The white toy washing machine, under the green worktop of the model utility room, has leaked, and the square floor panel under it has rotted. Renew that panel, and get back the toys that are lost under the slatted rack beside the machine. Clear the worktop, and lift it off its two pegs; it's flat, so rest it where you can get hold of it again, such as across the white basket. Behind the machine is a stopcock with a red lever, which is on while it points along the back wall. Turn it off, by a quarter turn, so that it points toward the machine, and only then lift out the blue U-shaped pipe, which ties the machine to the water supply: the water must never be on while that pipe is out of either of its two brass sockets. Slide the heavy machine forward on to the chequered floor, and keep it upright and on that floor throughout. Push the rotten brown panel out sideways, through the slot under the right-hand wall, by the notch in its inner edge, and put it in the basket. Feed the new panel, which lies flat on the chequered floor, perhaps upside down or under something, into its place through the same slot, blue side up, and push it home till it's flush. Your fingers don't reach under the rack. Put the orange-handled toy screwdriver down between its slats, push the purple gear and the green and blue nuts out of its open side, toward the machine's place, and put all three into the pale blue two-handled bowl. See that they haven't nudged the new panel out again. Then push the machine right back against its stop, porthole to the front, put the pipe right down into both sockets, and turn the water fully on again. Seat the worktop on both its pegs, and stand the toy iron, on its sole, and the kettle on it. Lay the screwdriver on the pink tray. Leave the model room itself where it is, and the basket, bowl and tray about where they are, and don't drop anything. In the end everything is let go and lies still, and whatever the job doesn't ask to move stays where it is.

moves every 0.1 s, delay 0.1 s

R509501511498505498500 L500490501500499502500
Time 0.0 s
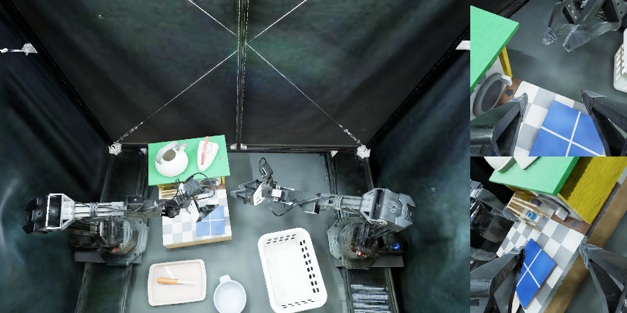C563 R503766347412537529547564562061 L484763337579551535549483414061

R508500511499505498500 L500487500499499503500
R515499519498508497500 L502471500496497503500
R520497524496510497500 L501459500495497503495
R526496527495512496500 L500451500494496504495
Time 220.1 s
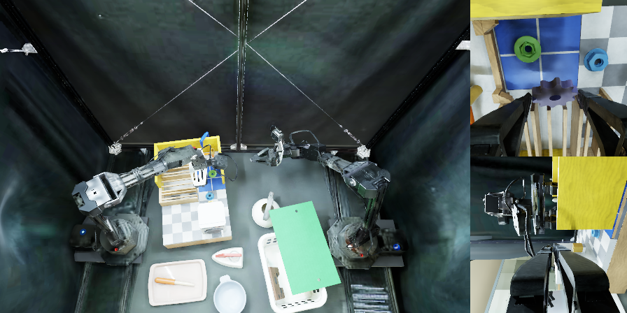C563 R518757374401498486498600503000 L469777362510599500515498401052

L504488502502500497490
L503492501
L502496500
L501498501
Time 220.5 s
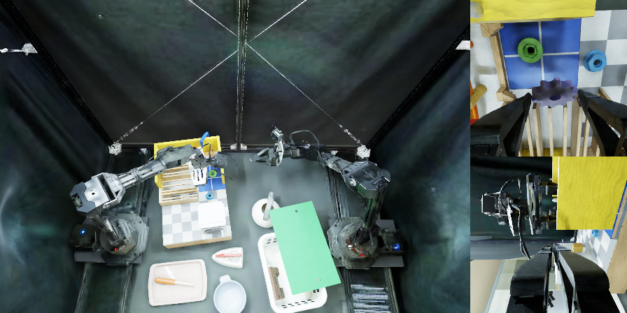C563 R518757374401498486498600503000 L470774363512599501515499401052

hold
hold
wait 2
L501486500
L500472499
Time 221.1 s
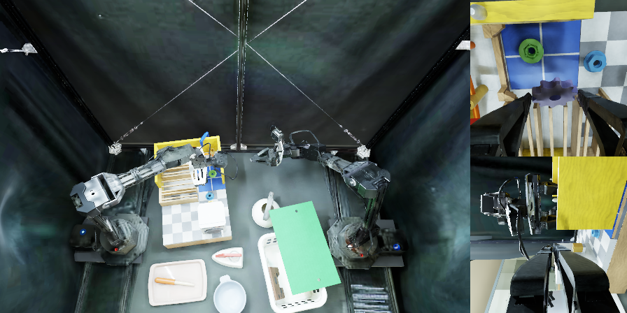C563 R518757374401498486498600503000 L470773363513599502515500401052

L501456494
L503446488
L508451472500502500490
L511458459
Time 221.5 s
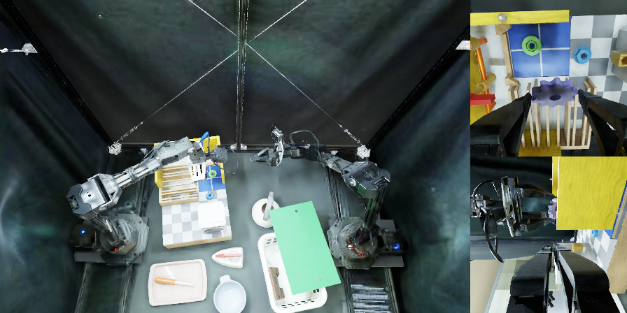C563 R518757374401498486498600503000 L471758360513599502516499401052

L513477453
L512491456
L511499459
L505503475
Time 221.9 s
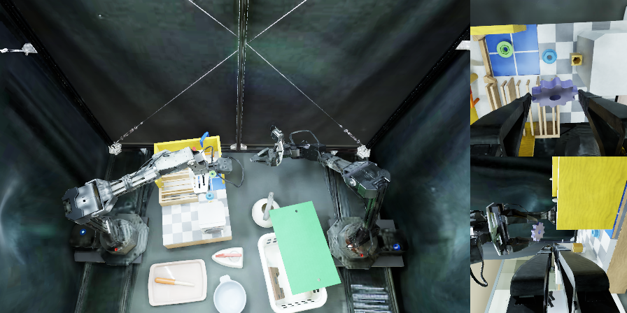C563 R518757374401498486498600503000 L476749345514599501514499401052

L504507473500502502490
L505510469
L508511461
L505510471500502502490
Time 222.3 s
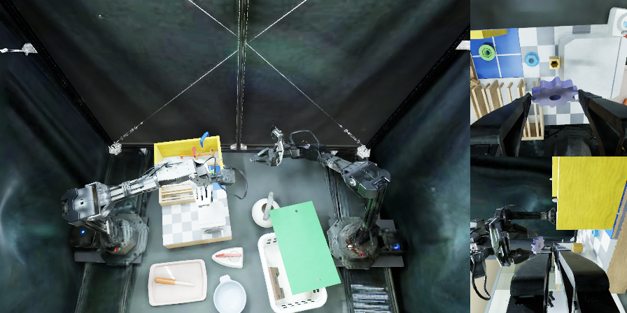C563 R518757374401498486498600503000 L478749334514599501514499401052

L504509473
L505510471
L508511462
L505509472501503502490
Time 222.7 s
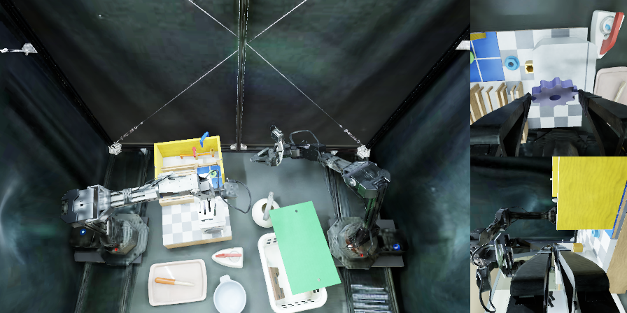C563 R518757374401498486498600503000 L481750323515599501514499401052

L505512474501502502490
L507514471
L509515463500501503490
L506514473500502504490
